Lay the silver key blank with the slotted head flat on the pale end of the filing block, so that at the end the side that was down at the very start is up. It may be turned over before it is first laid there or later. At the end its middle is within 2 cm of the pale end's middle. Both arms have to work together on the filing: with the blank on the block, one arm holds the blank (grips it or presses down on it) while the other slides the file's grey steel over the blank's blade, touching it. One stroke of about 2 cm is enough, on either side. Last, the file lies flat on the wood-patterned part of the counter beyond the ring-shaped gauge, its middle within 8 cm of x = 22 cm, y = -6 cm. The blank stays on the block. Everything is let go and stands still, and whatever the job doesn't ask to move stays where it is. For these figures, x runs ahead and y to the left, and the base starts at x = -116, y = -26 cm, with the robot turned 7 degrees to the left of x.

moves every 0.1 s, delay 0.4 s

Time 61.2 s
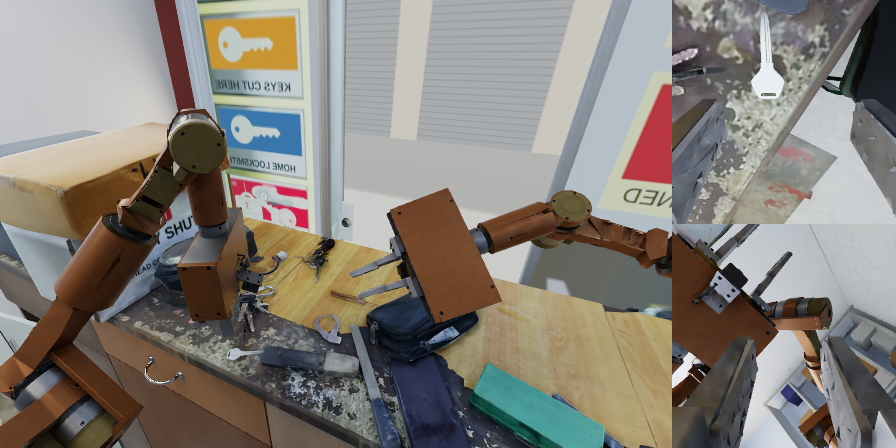C528 R506566335407535490532567433022e649553306 L459589341500600500507500400042e415580309

B503496502
hold
hold
hold
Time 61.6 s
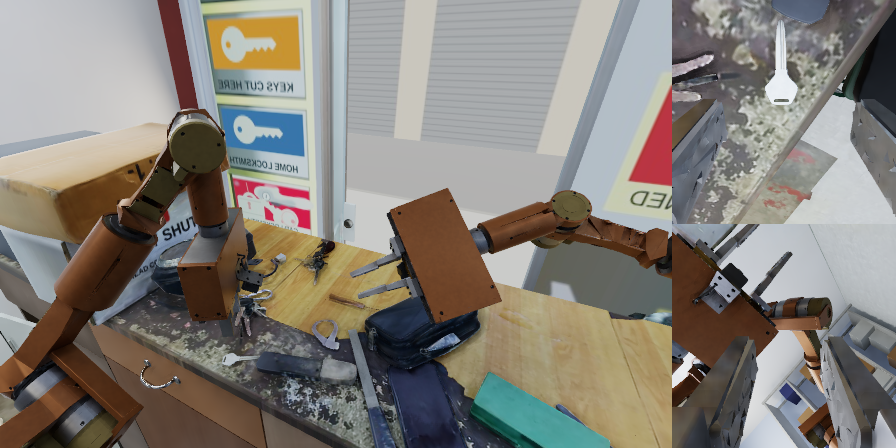C528 R506566335407535490532567433022e649553306 L459589341500600500507500400042e415580309

hold
L498505500
L496509500
L493519500500500499494
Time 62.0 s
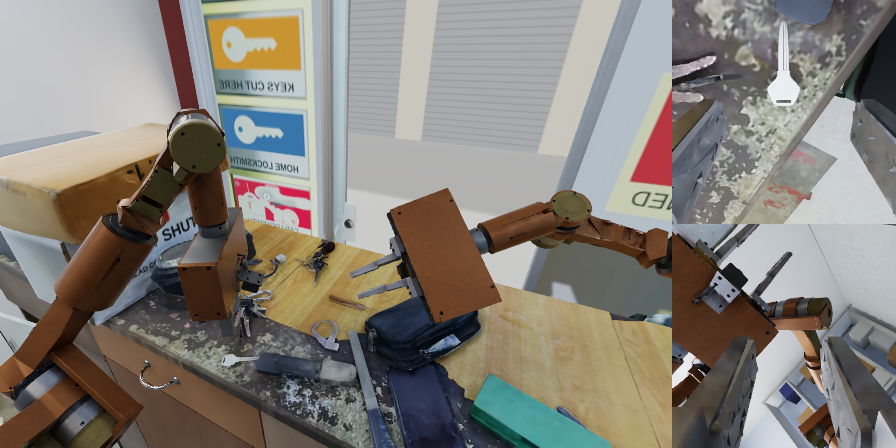C528 R506566335407535490532567433022e649553306 L459589341500600500507500400042e415581309

L489527501500500499494
L491529500
L495527500
L498519500
L499512500
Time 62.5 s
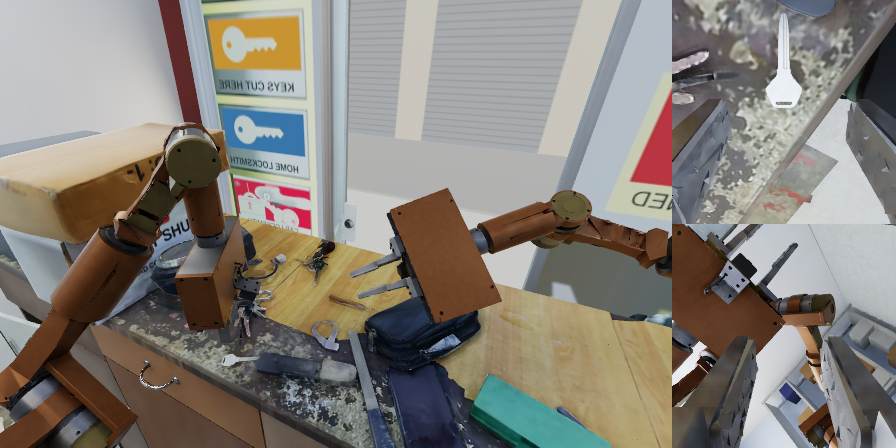C528 R506566335407535490532567433022e649553306 L457595341501600500508500400038e413584308

L499505500
hold
hold
hold
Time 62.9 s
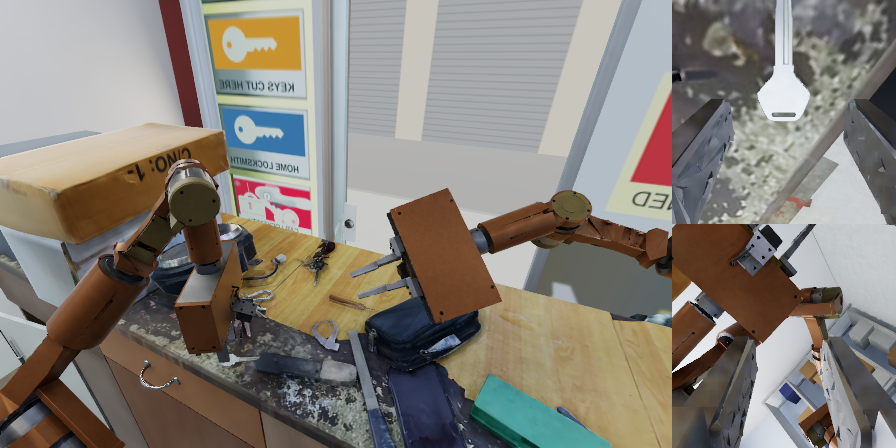C528 R506566335407535490532567433022e649553306 L455604341501600499508499400037e409591305

L500505500
L500509501
L500512501
L500512500
L500511499
L500510500
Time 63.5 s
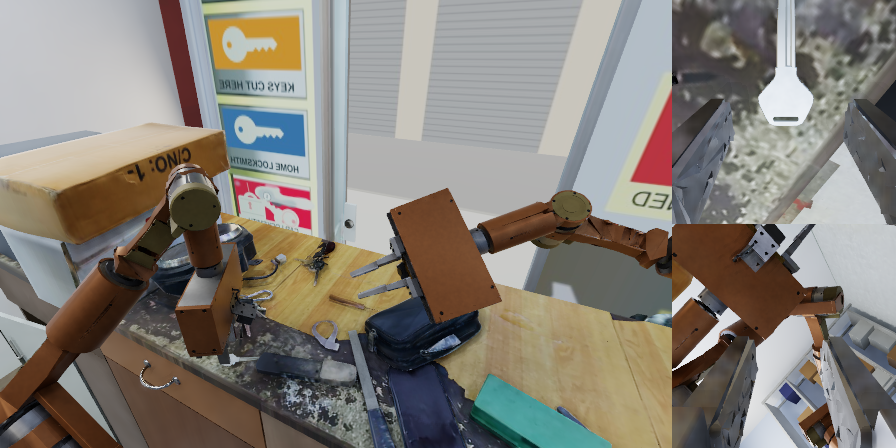C528 R506566335407535490532567433022e649553306 L455606341501600500508500400037e408593305

L500505500
hold
hold
hold
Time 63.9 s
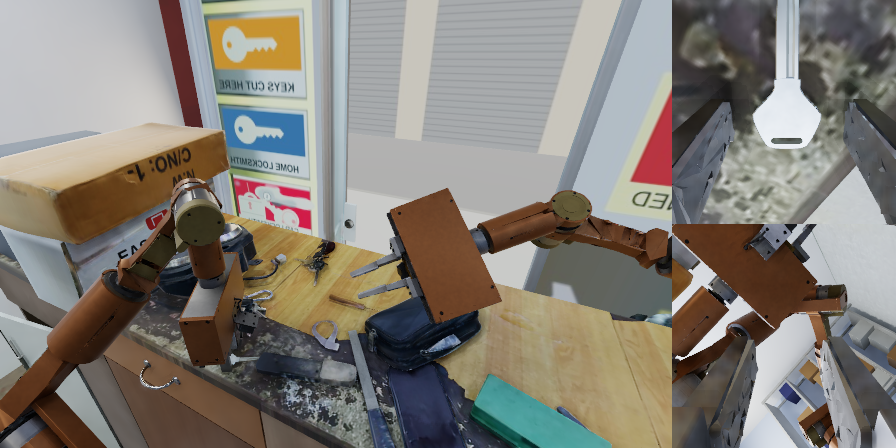C528 R506566335407535490532567433022e649553306 L455610341501600500508500400037e407595304

L500502500
L500505500
L500503500500500500495
L500501500500500500495
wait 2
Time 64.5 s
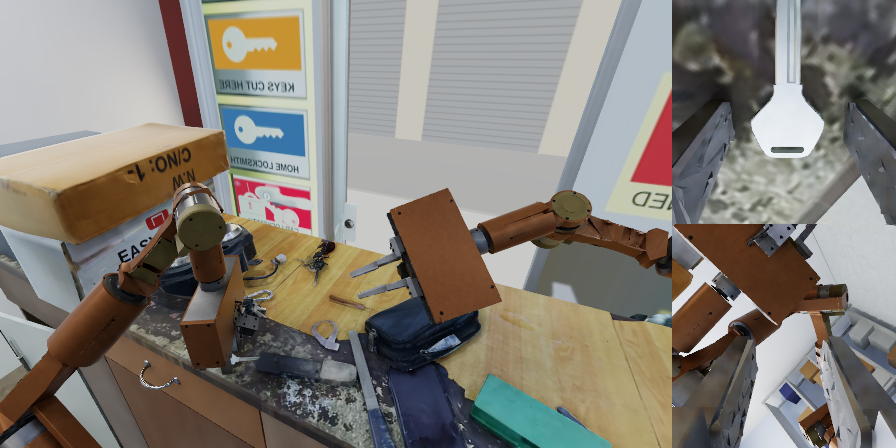C528 R506566335407535490532567433022e649553306 L455612341501600500508500400037e406596303

hold
hold
L500500500500500500495
L500500500500500500495
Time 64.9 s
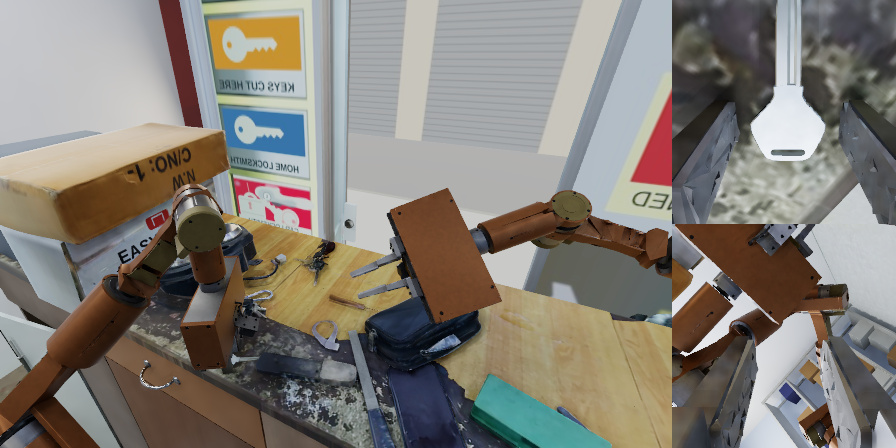C528 R506566335407535490532567433022e649553306 L455612341501600500508500400034e406596303

L499501500500500501490
L500500500500500500490
L500500500500500500490
L500500500500500500490
L500500500500500500490
L500500500500500500495
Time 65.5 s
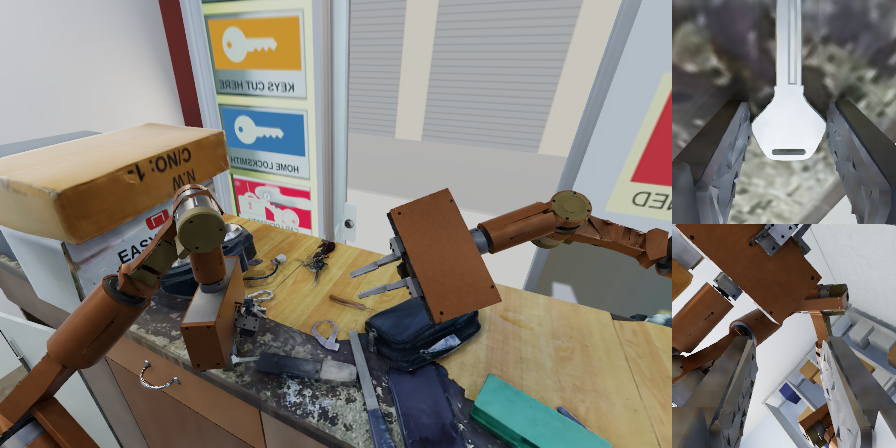C528 R506566335407535490532567433022e649553306 L455612341501600500507500400025e406596303

L500501500500500500495
L500500500500500500495
L500500500500500500505
hold
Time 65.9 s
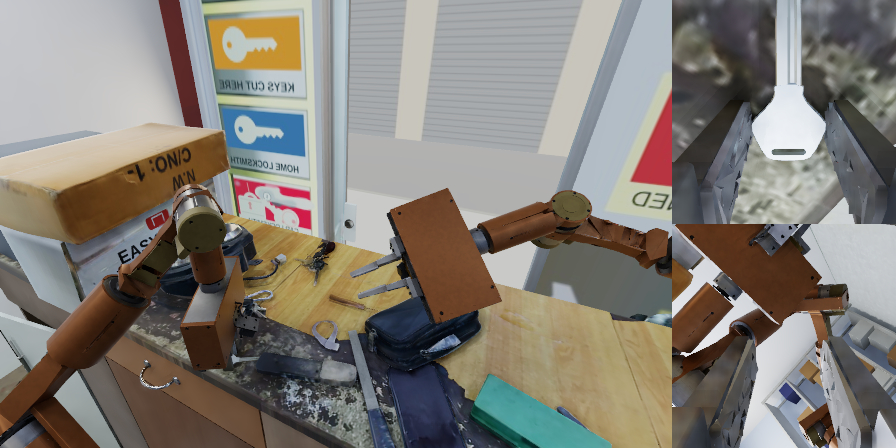C528 R506566335407535490532567433022e649553306 L455612341501600500508500400024e406596303

hold
L500495500
L500489500
L501478500501500499500
L503469500501500498500
L511472500506503489500
L518478500510506481500
L521485499511507478500
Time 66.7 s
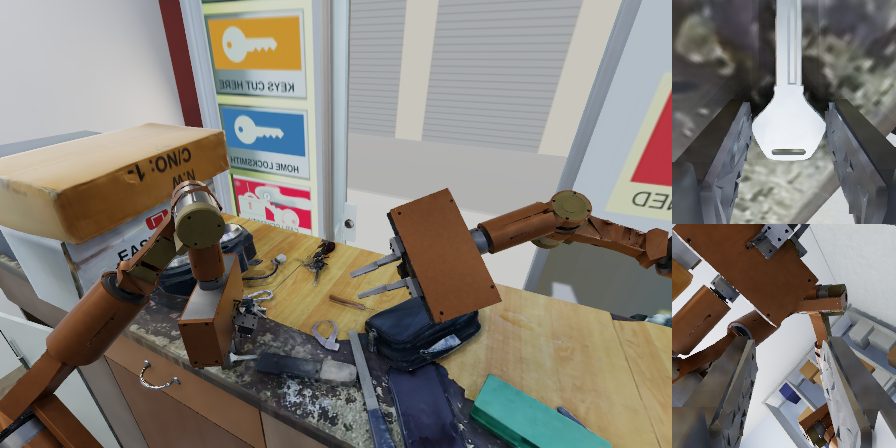C528 R506566335407535490532567433022e649553306 L454609341500600500508500400024e406595304

L523488499512507476500
L524489498513507475500
L523488498513507475500
L523488498513507475500
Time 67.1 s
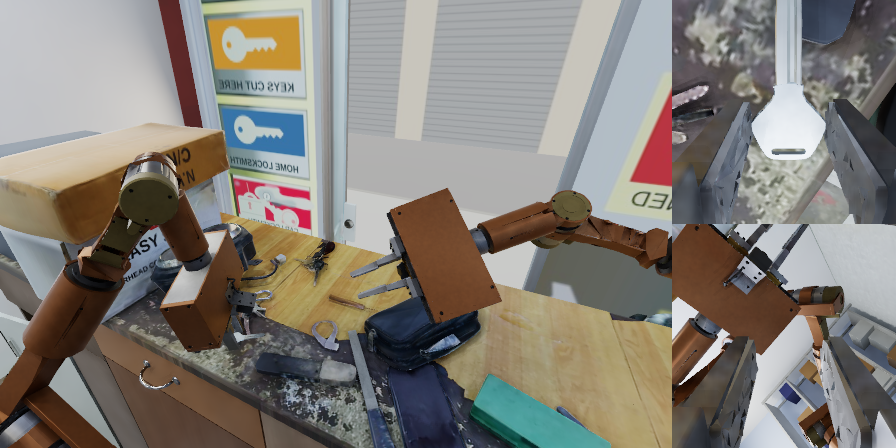C528 R506566335407535490532567433022e649553306 L460598341520597510503510401024e406595304

L524488498513508474500
L524489497512508475500
L523489497512507475500
L523488497512507475500
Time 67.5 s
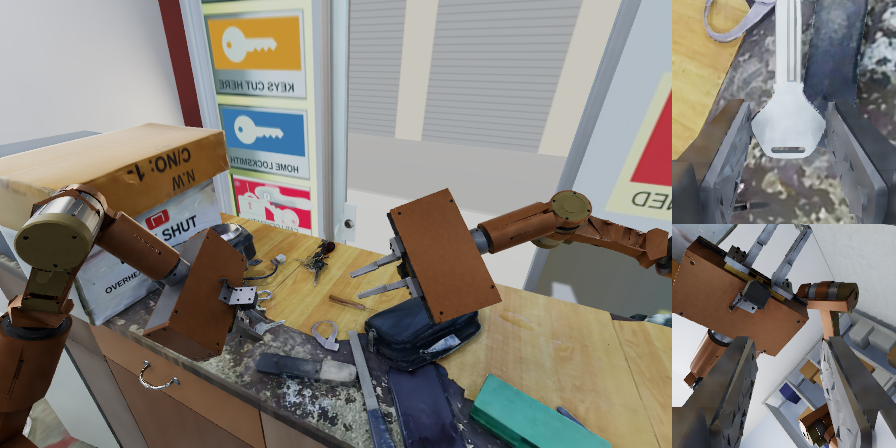C528 R506566335407534490532567433022e649553306 L471592341556580523499529404024e401608296

L522489497511507475500
L523488497512507475500
L523489497512507475500
L523488496511507475500
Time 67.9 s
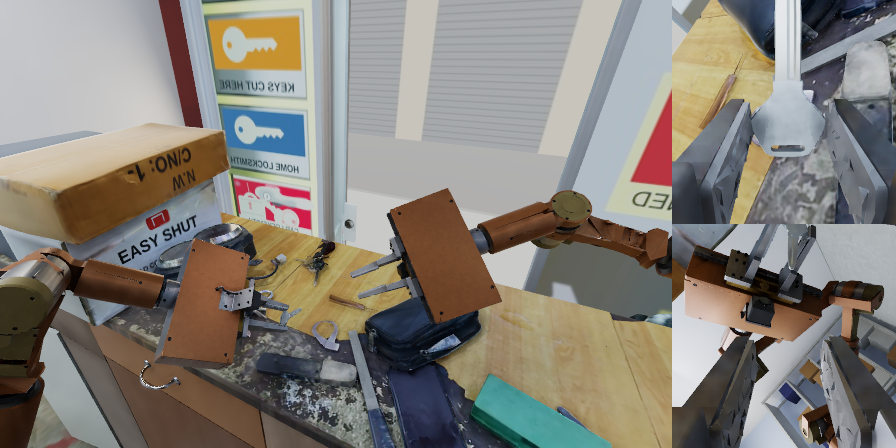C528 R506566335407534490532567433022e649553306 L481586341583548528502548412024e399623282

L522488497511507475500
L522487497511508475500
L521487497510508476500
L515491498507505483500
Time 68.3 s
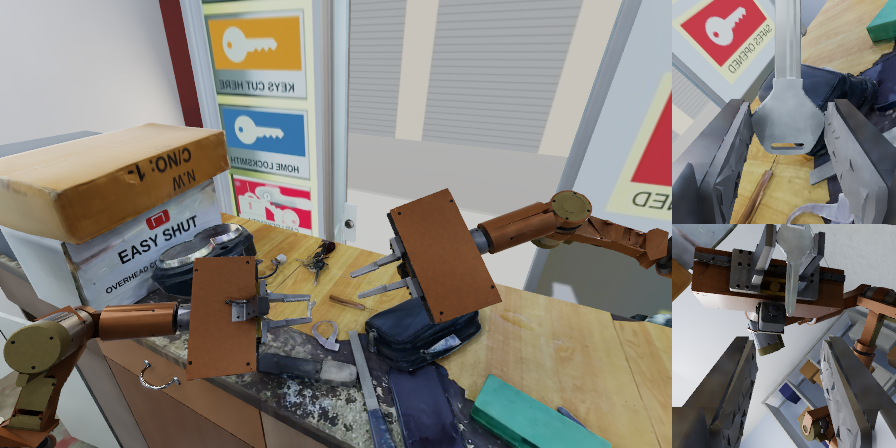C528 R506566334407534490532567433022e649553306 L491580339597508523513562422024e406634266

L510494499504503490500e503499500
L504496499502501495500e494500503
hold
hold
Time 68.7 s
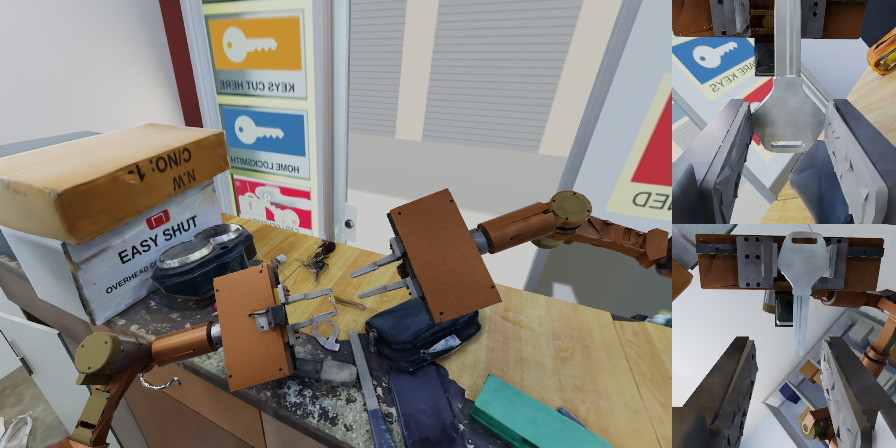C528 R506566334407534490532567433022e649553306 L499576338595472511527567431024e415637258

hold
hold
R497501499
R495502498
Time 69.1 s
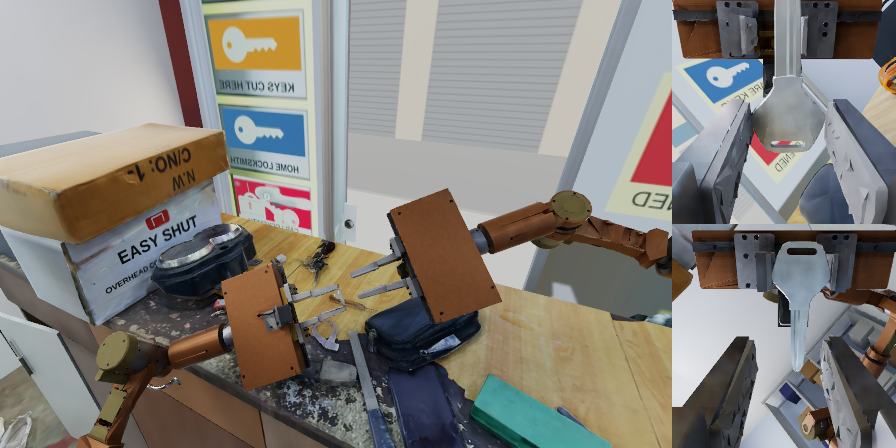C528 R506566334407535490532567433022e649553306 L501574338593465509531567432024e416637258

R490504496
R486506494500501501500
R486506495
R488505497
R493502498
R498501499
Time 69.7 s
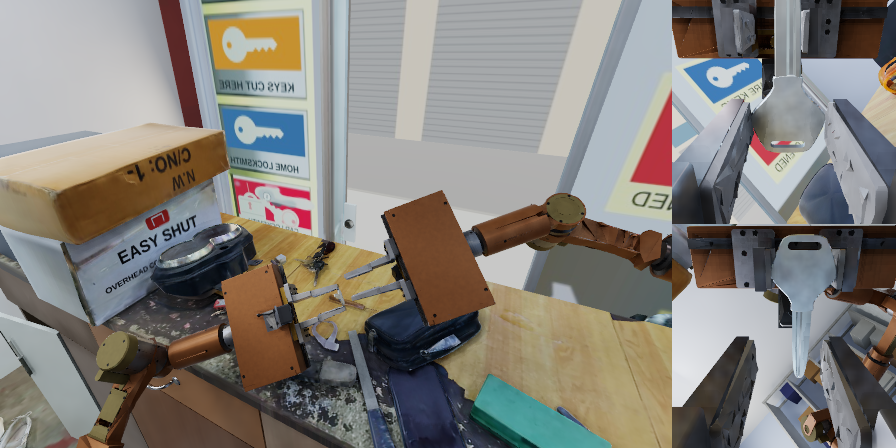C528 R504567334407534490532567433022e648553307 L501574338593465509531567432024e416637258

hold
hold
hold
hold
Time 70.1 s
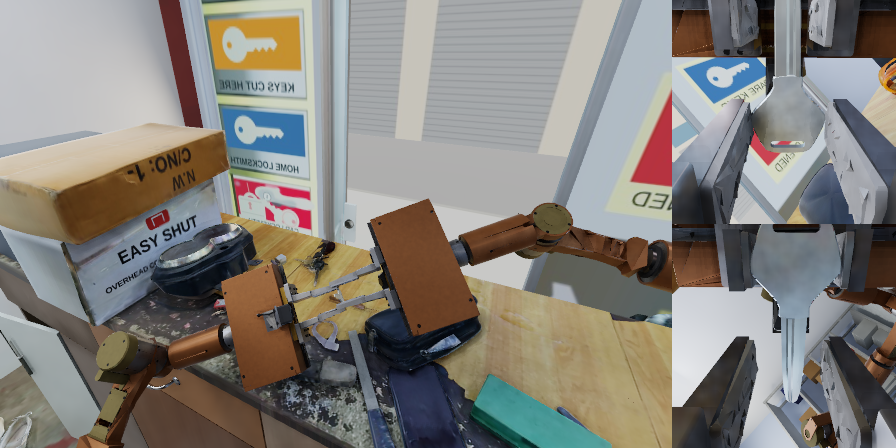C528 R499569332406533490531567433022e645554308 L501574338593465509531567432024e416637258

R500500500500500500495
R499499500500500500495
R500500500500500500491
R500500500500500500491
R500500500500500500493
R500500500500500500495
R500500500500500500495
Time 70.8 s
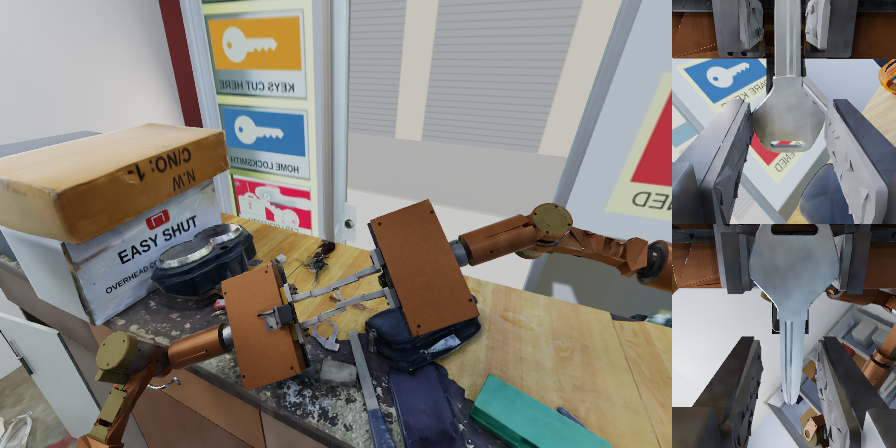C528 R499569332406533490531567432016e645554308 L501574338593465509531567432024e416637258

R500500500500500500495
R500500500500500500495
R500500500500500500505
hold
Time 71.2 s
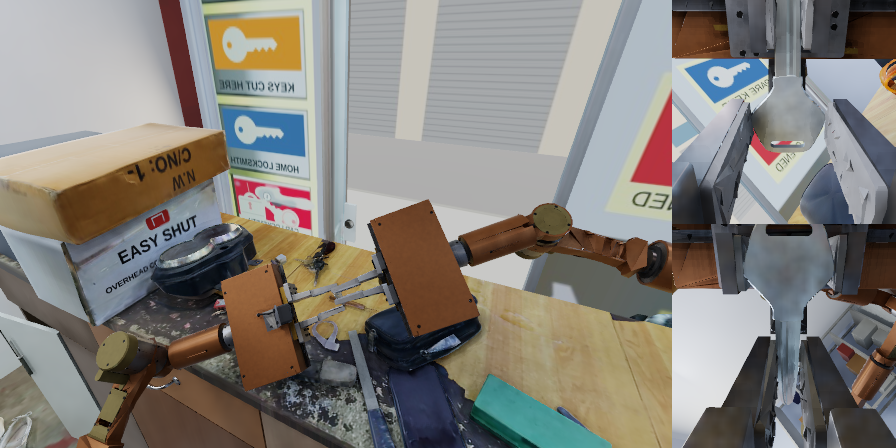C528 R499569332406533490531567432006e645554308 L501574338593465509531567432024e416637258

hold
hold
L500500500500500500514
L500500500500500500514
L500500500500500500505
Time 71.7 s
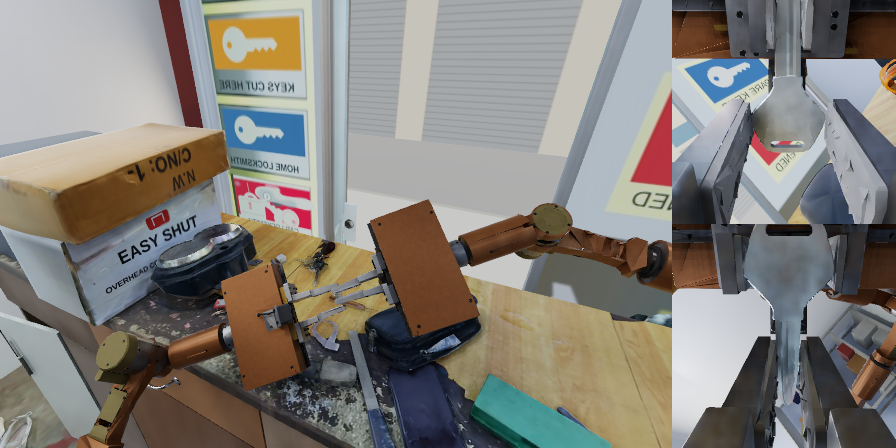C528 R499569332406533490531567432006e645554308 L501574338593465509531567432024e416637258

hold
hold
hold
R505498500 L488505499
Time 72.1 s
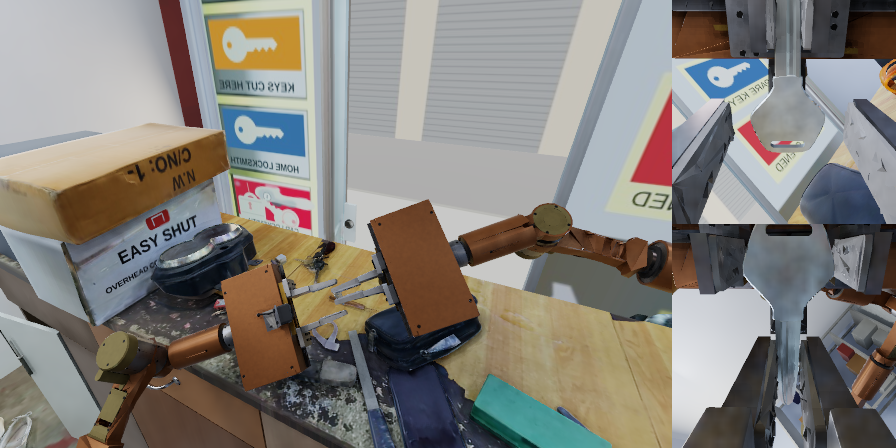C528 R499569332406533490531567432006e645554308 L501574338593465509531567432037e416637258

R510497500501499500500 L475509498499500501500
R509501500505494498500 L475510500490499507500
R505504498508489496500 L481508501482498512500
R501508496511484494500 L485505501478497516500
R499511495514481493500 L488505502475496518500
R498511495515480494500 L489504502475496519500
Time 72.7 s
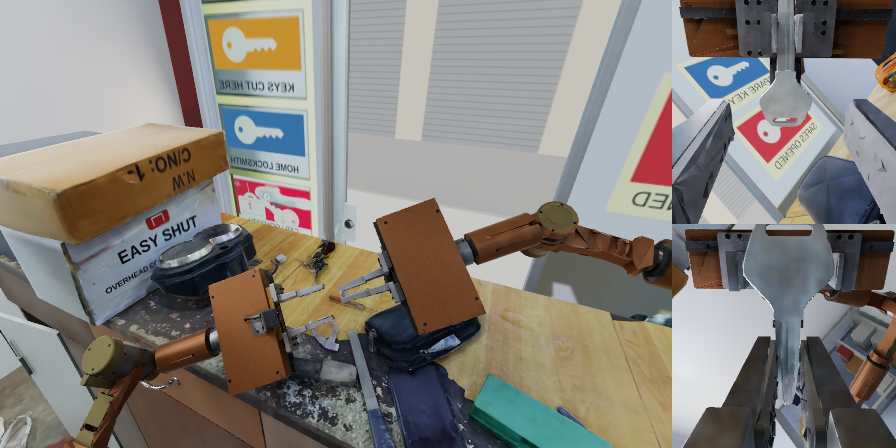C528 R502569332407535489533568434006e645554308 L495576337594468510530565430037e412638257

R498511496514480494500 L489503502475496519500e476480536
R498511496514481493500 L488502502475495518500
R498511495514481493500 L487502502475495518500
R499511495515480494500 L487502503475493518500
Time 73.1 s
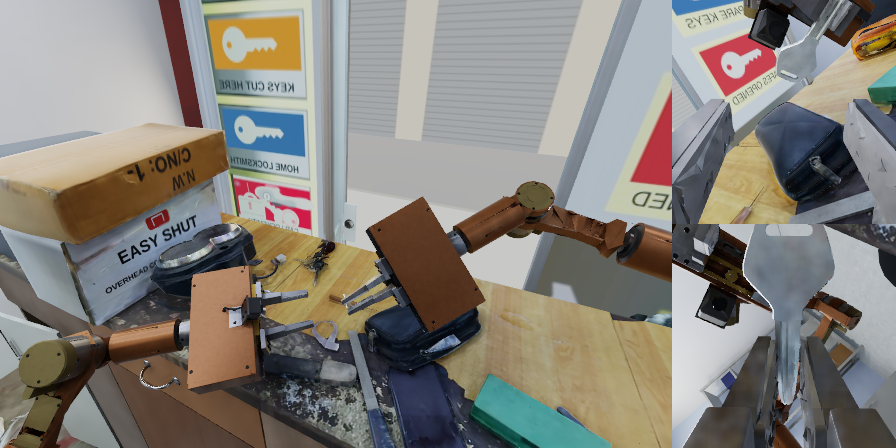C528 R503573331415546474552574458006e638553311 L489579338598496520520540411037e399636263

R499512495515479493500 L486501503476491518500
R498511495514480493500 L486501502478490518500
R498510495514481493500 L485501503479488517500
R499511496515480493500 L484501503481486517495
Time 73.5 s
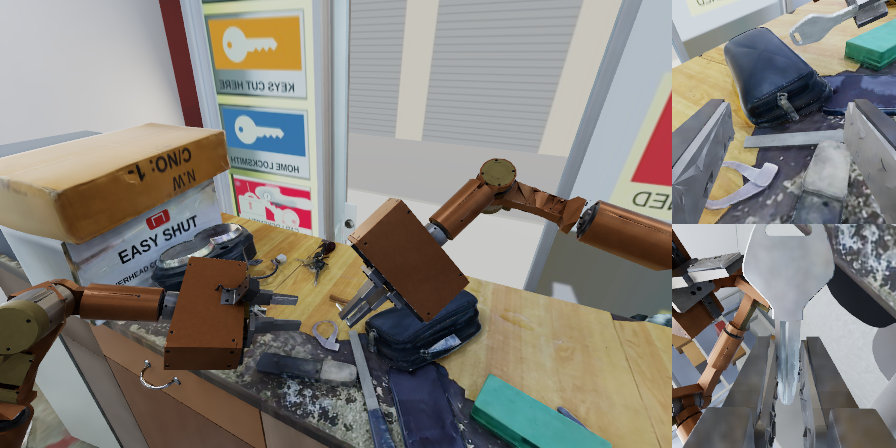C528 R502578329429560463567574492006e625549315 L485581338592532521520507402037e393626279

R499511496515479493500 L483502503481484518495
R498512496515480493500 L482502503483482518490
R498511496514481494500 L482502502484481518490
R499511496514481494500 L481502502485480519490
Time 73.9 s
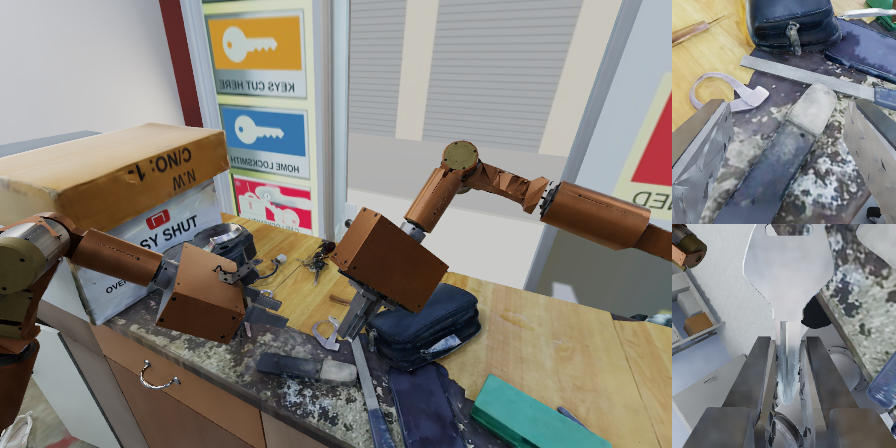C528 R502583327448575459571565529006e612543317 L478583339577561519538481409036e394611294

R500511496515481493500 L480502503486478520490
R499511496515480493500 L479502502486477520490
R499512497515479493500 L479502502486477520491
R499512497515480493500 L481502502488479519493
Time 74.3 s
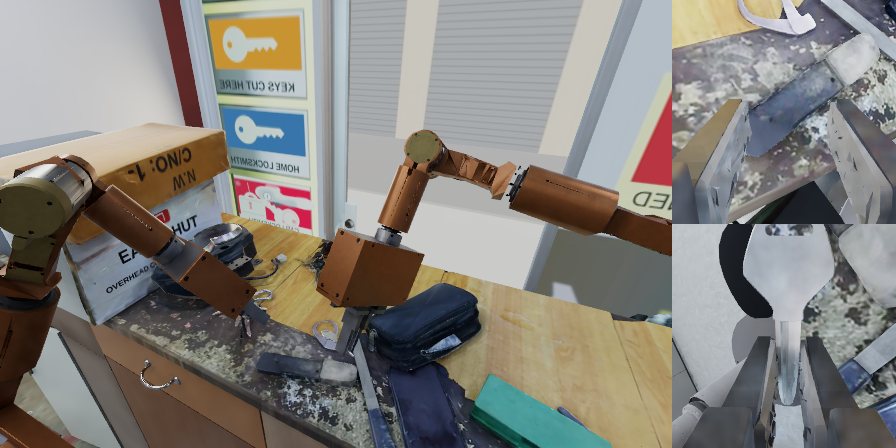C528 R502588326467588465563548561006e601537317 L470585340551584518568474431023e399597303

R499511496515480493500 L483502501488480517500
R499510497514481493500 L488501501491485512495
R499510497514481494500 L492500500494491508495
R499507498510487496500 L496500500498496504500
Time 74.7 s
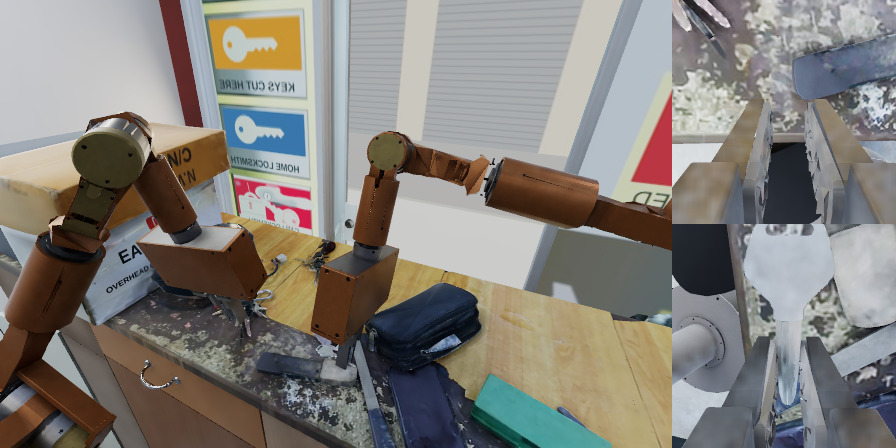C528 R502594325485597479544526586006e593532316 L461587341518598510592486464008e407585309

R499504498506492497500
R500502499503496499500
L500500500500500500505
hold
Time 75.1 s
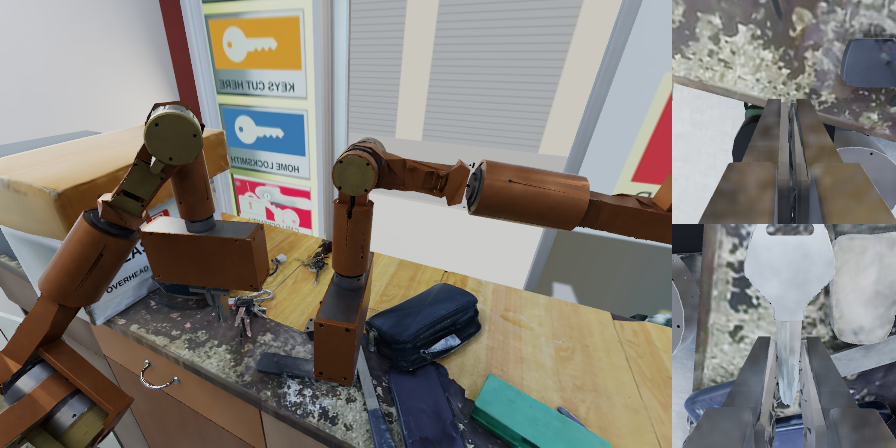C528 R502598323498600496520504598006e587528314 L456587341501600500599499483000e412580310

hold
hold
R501502503
R501504506
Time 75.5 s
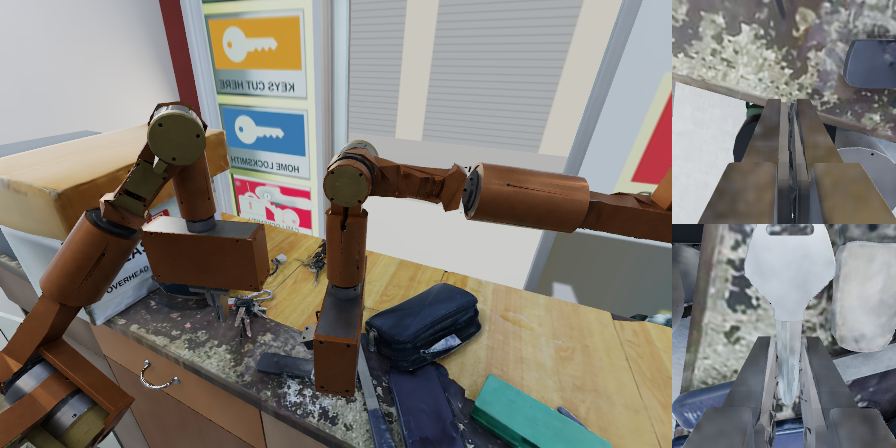C528 R502599323499600500515500599006e586527314 L456587341501600500599499484000e412579310

R503507513
R505511519
R506513521
R505514520
R503514512
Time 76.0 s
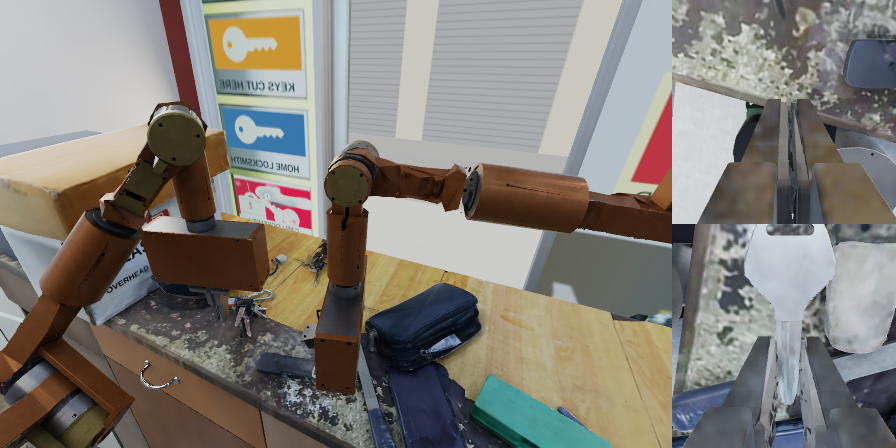C528 R502599325499600500515500599006e586527314 L456587341501600500599499484000e412579310

R501513504
R500509500
R500506500
R500503500
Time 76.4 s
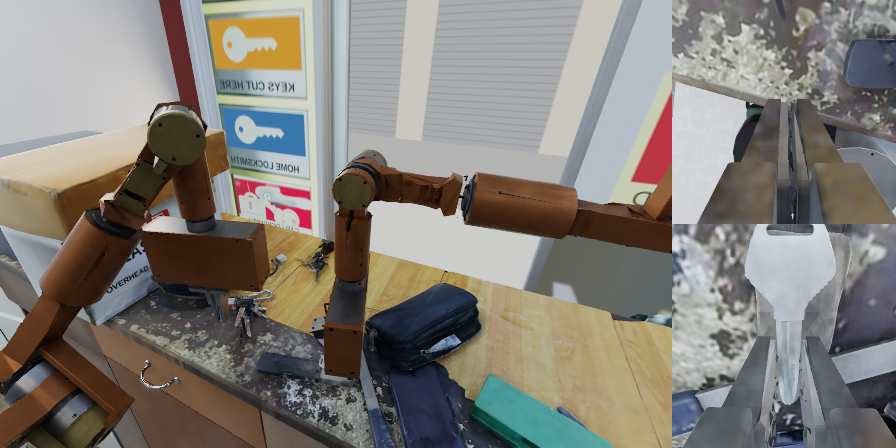C528 R504605333499600501515499599006e587530315 L456587341501600500599499484000e412579310

hold
hold
hold
hold
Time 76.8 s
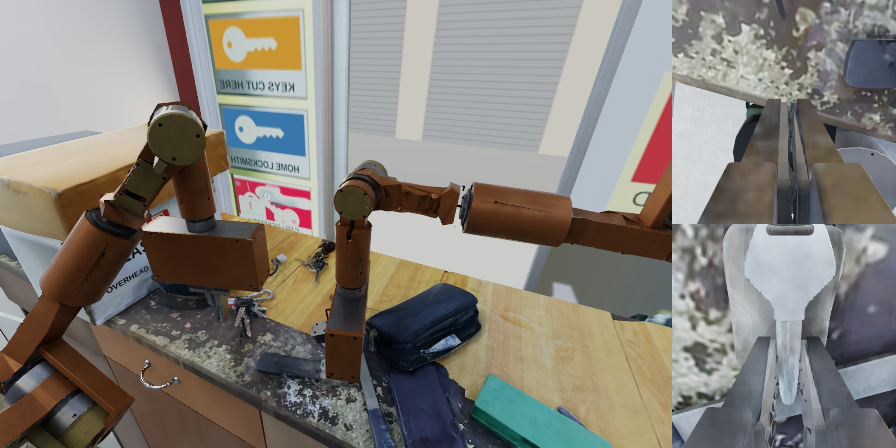C528 R504608334499600501515499599006e587532315 L456587341501600500599499484000e412579310

R500500500499500500514
R500500500499500500509
hold
hold
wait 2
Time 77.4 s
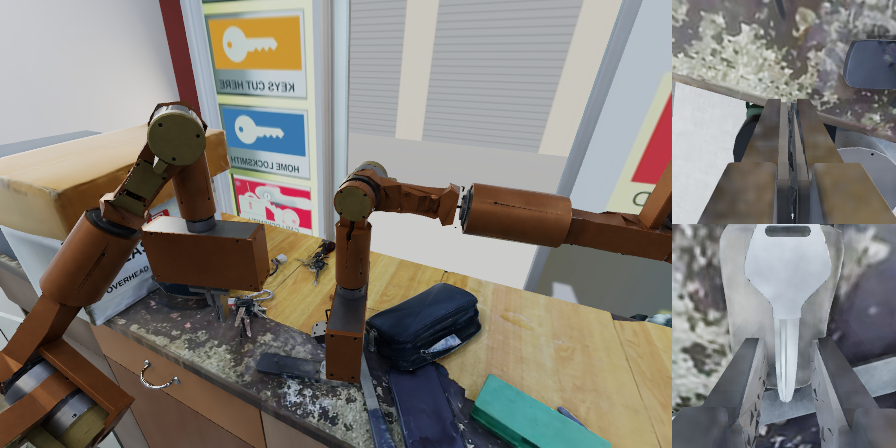C528 R504608334499600501515500599016e587533315 L456587341501600500599499484000e412579310

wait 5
R500496500
R500492500
R501483499501502500500
R501476498501504500500
R503481491503513503500
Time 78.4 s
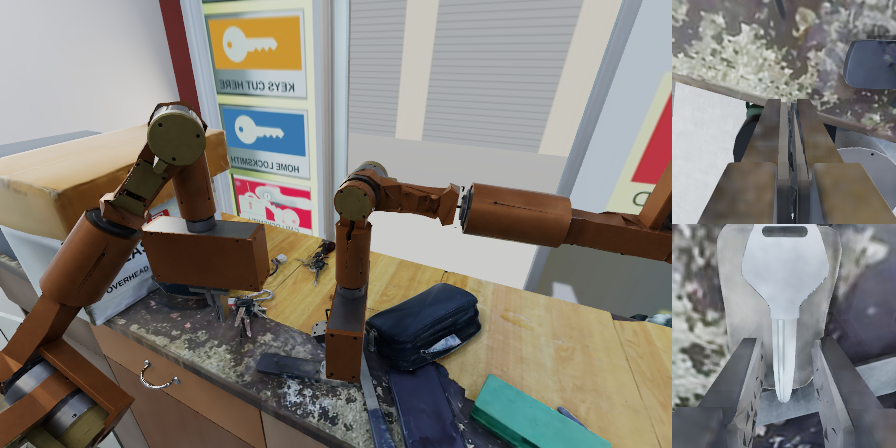C528 R504608334499600500515500599016e587532315 L456587341501600500599499484000e412579310

R506489485505521505500 Le493495503
R510494481506526506506 Le492495503
R511496479506530507506
R511497479506530507506
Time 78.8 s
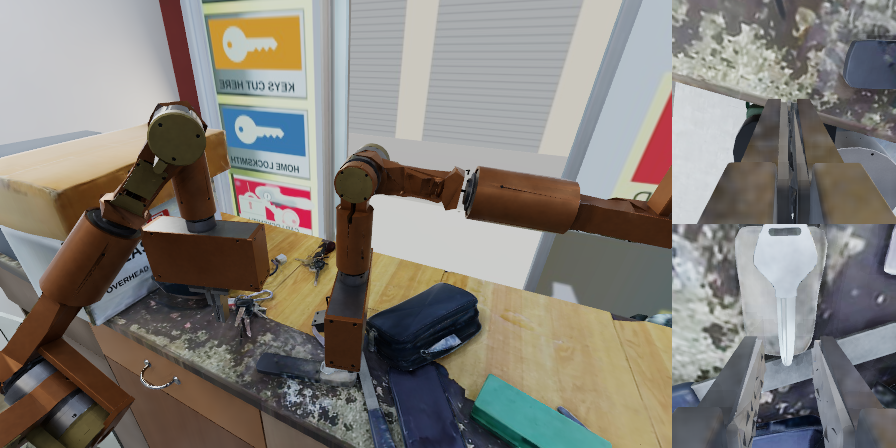C528 R505601333499600502521499598016e588528315 L456587341501600500599499484000e412579310

R510496479507530507500
R510496478507530506505 L514503497
R510496478507529506500 L528505494
R510497479507529507505 L540507492
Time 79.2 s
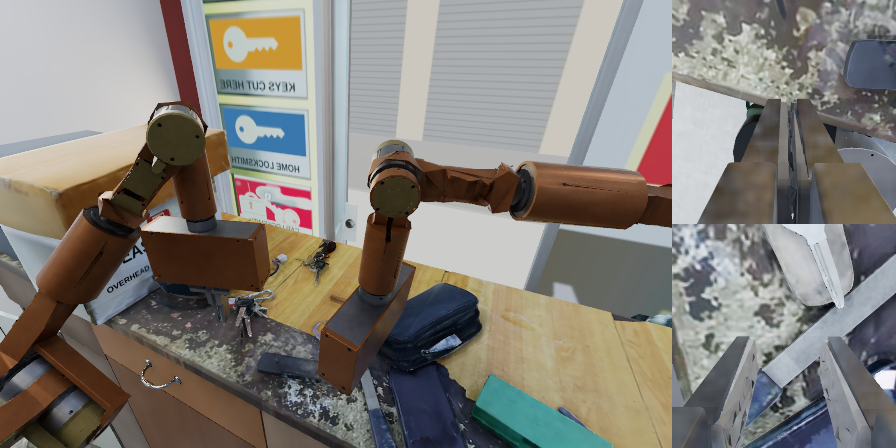C528 R508599324492599512560496580022e597523315 L456587341501600500599499484000e411578311

R510497479507529507500 L546508491e528495495
R507504485505519504500 L549509490
R504511491503510502500 L549509490
R502511496501506501500 L545512491
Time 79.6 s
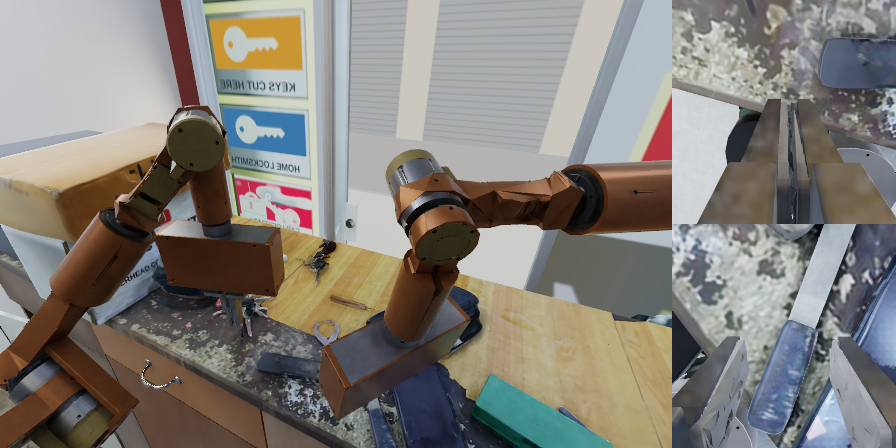C528 R513597315491596526590497544029e601517313 L463589340501600500599499484000e415578310

R500509498 L540515492
R500505499 L529518494
R500502500 L522520496
L514516497
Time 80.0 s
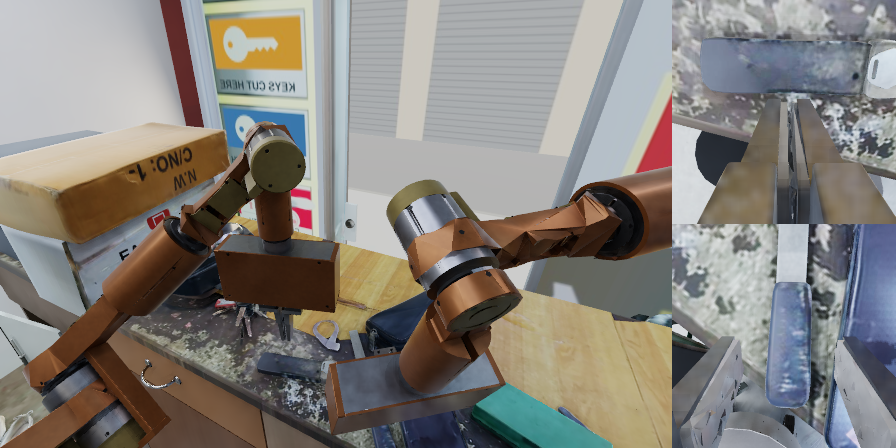C528 R515599310493594534598501519032e598514312 L483593336501600500599499484000e427576307

L509512498
L505506499e498497502
L501502500e496496503
hold
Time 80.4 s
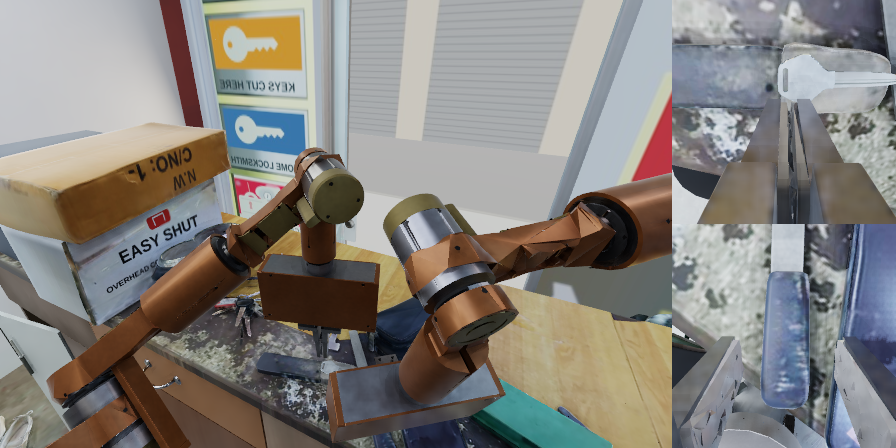C528 R515601309493594534598500519032e597515313 L495599334501600501599499484000e435577304

hold
hold
hold
hold
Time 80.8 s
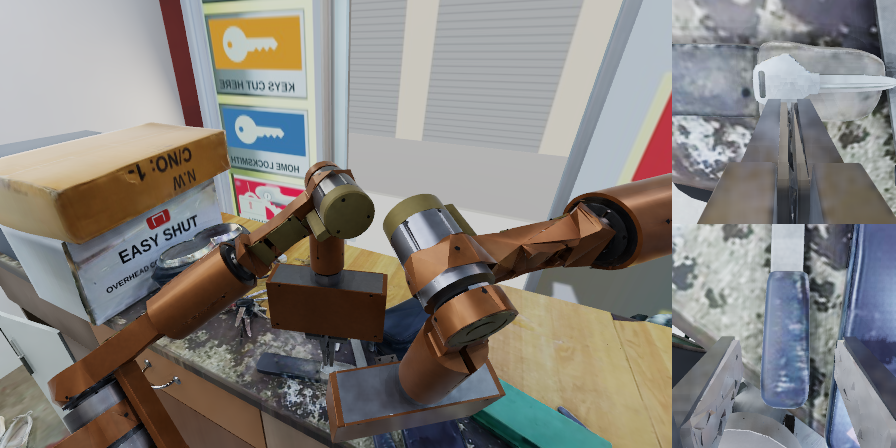C528 R515601309493594534598500519032e597516313 L497602333500600500599500483000e435578304

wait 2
R500503500 L501506504
R500505501 L501512507500499500500
R499511503 L500511505
R498516504 L500509501
R499516503 L500505500
R500515502 L500502500e495495504
R500514500 Le494494505
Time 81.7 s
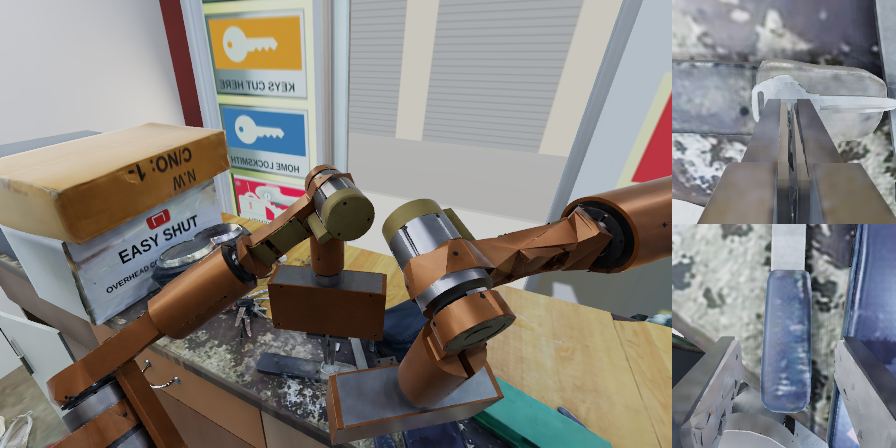C528 R515603310493594534598500519032e597517313 L497604335501600501599499484000e434578304

R500513500
R500507500
R500502500
hold
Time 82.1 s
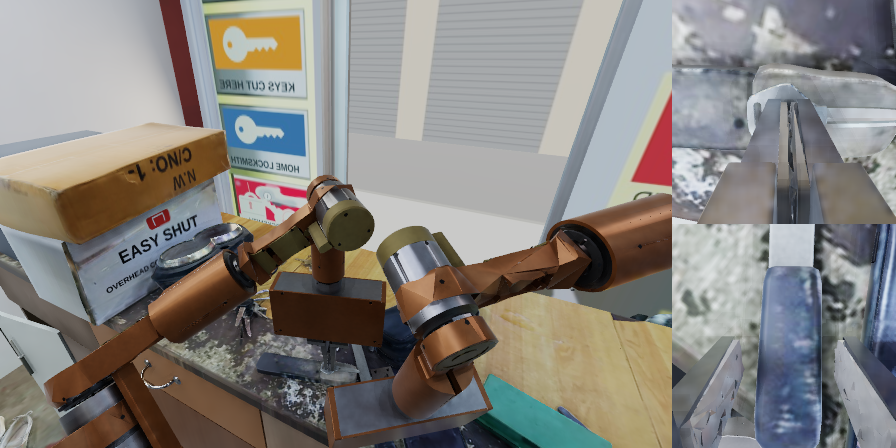C528 R515609311493594534598500519032e596520314 L497607335501600500599499484000e433579304

hold
R500501500500500500492 L500502500499500500490
R501501500500500500492 L500504500
R501500500500500500483 L500505500
R502501500500500500484 L500505500
R501499500500500500485 L500505500
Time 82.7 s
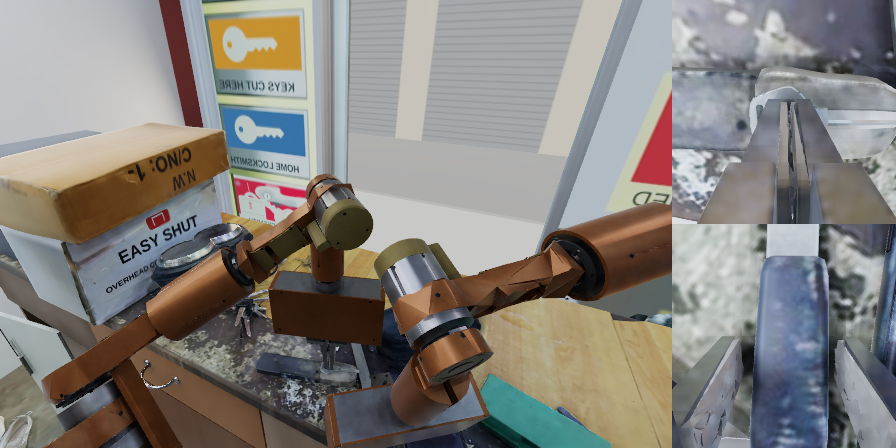C528 R515611311493594534598500519030e596521314 L497607335501600500599499484000e432578304

R500500500500500500492 L500505500
R500500500500500500492 L500503500e495497503
R500500500500500500492 Le496496503
hold
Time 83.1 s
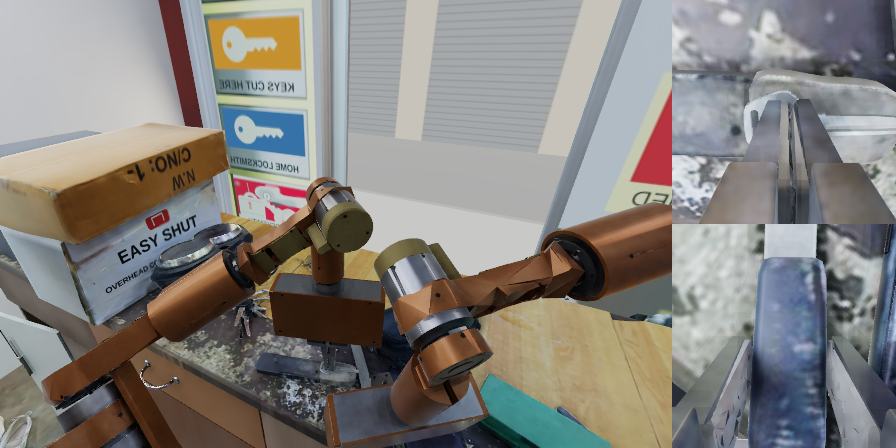C528 R514611311493594534598500519024e596522314 L497608335501600500599499485000e432578304

hold
hold
hold
R502493500
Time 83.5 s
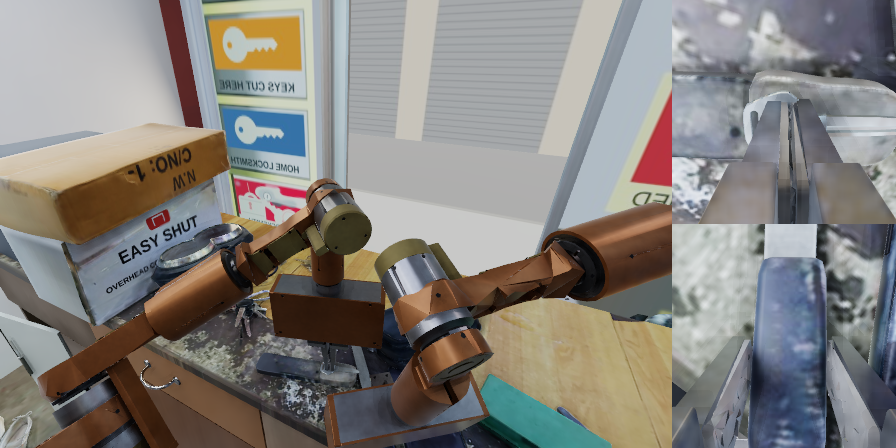C528 R514611311493594534598500519024e596521314 L497608335501600500599499484000e431578305

R505486501
R503482498
R499481493
R496489482
R494498473
R493501470
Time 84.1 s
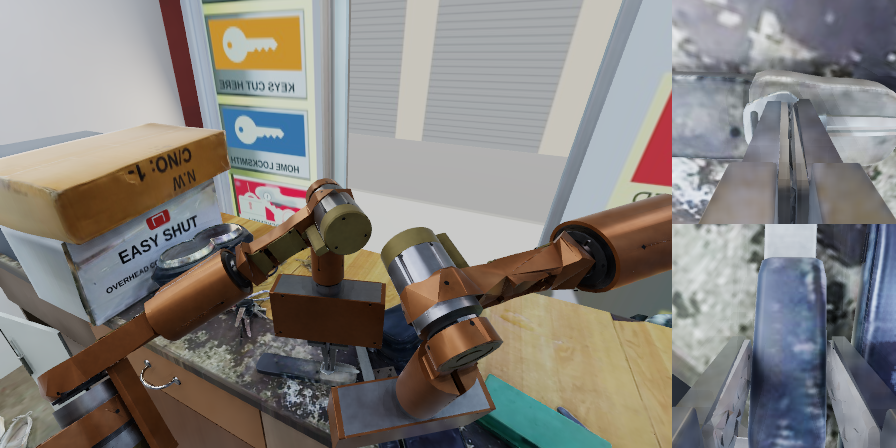C528 R516607311493594534598501518024e597519314 L497608335501600500599499484000e431578305

R493501470
R494504475
R495506481
R498508491
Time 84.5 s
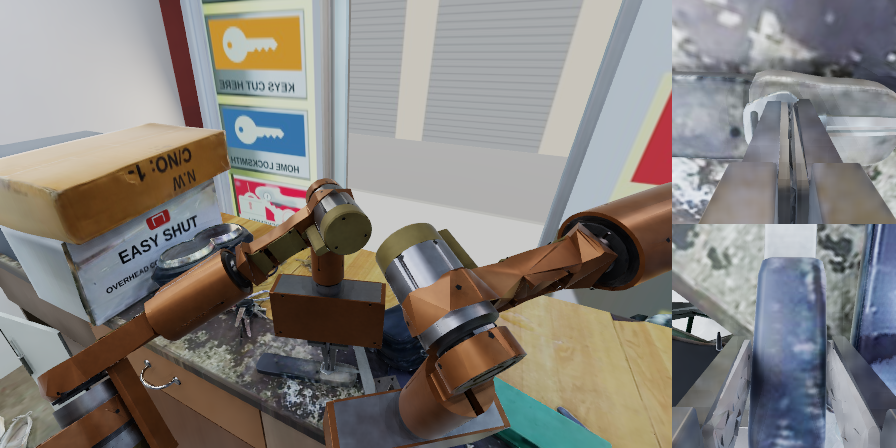C528 R514604303493594534598501518024e593516312 L497608335501600500599499484000e431578305

R500510497
R500509501
R499507502
R499504506
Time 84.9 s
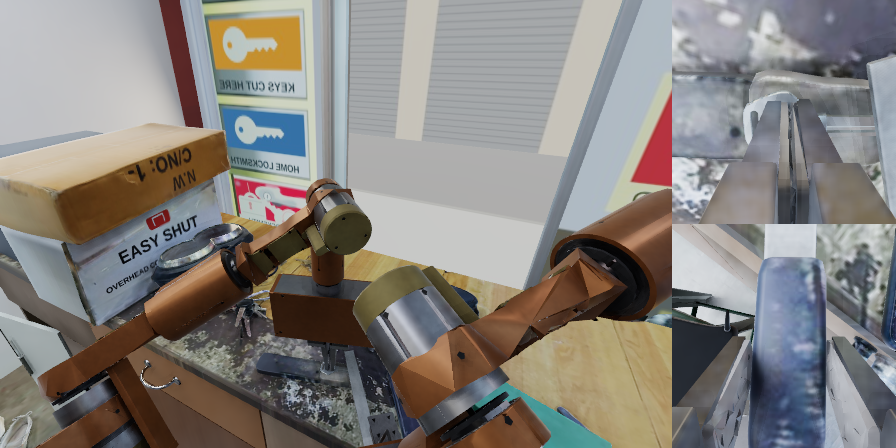C528 R512605293493594534598501519024e586516311 L497608335501600500599499484000e431578305

R499502509e503496500
R498501510e503496499
R498501511
R498501511
